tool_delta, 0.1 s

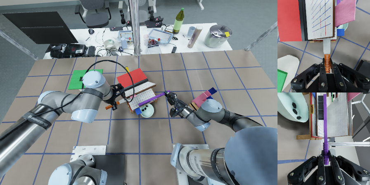R 176 676 299, -56 24 79, -10 -97 22, 20. L -188 613 199, 0 100 0, 43 0 -90, 21. Camera 810, -4 91 42, 100 5 0

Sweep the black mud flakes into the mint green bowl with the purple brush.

R502517487500500500480 L500500500500500500479
